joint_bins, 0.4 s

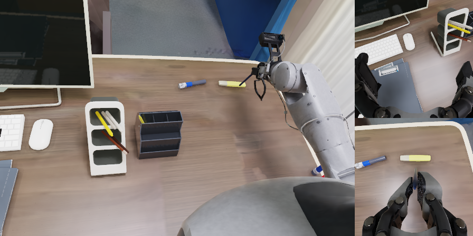R joints -49 -66 72 -79 -65 17 55, 642 -313 200, 76 -7 -64, -9 -100 0, 6. L joints 102 -54 -145 -120 10 -31 -79, 354 448 365, 76 -32 -56, -36 -93 3, 121. Camera 20 205 835, 55 -25 -80, -18 -97 18

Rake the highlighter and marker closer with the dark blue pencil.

132 126 129 138 128 128 124 0 128 128 128 128 128 128 128 255
